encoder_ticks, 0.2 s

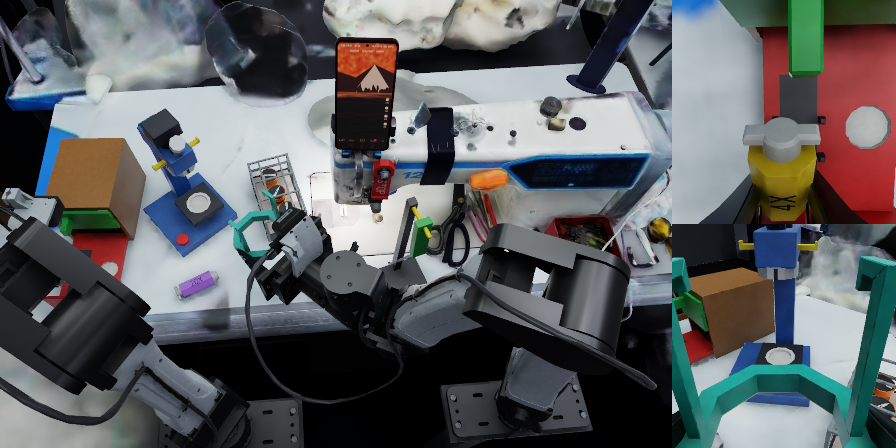R joints 62 98 27 63 17 2, 244 142 147, 71 69 -13, 70 -71 0, 78. L joints 53 102 70 -45 15 56, 254 477 77, 33 1 -94, -7 -100 -4, 24. Camera -105 65 826, 47 -4 -88, -8 -100 0
2753,3164,2358,2765,2246,2076,78,2651,3205,2842,1531,2218,2680,24

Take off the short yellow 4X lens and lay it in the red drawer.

2753,3164,2358,2765,2246,2076,72,2646,3217,2838,1520,2217,2676,19
